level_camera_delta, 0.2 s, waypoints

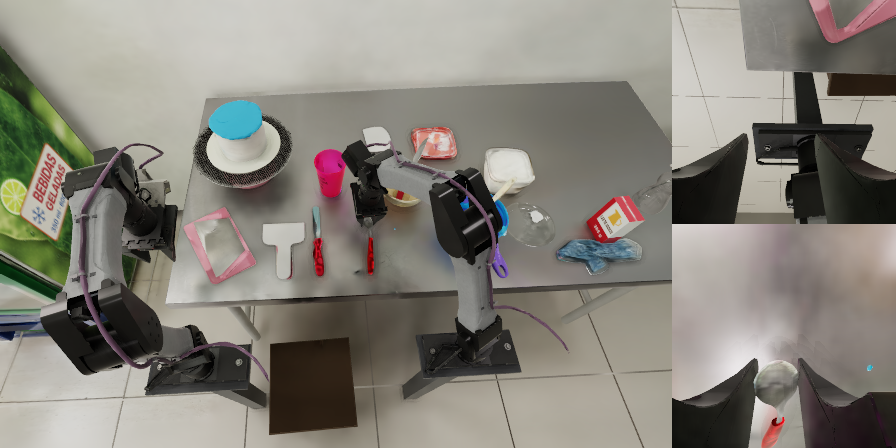R 87 862 531, -4 98 22, 99 1 13, 29. L -380 710 349, -1 99 13, 100 0 7, 50. Camera 890, 0 86 52, 100 0 0

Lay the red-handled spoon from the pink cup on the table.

R503503496499500500471 L500501500500499500499
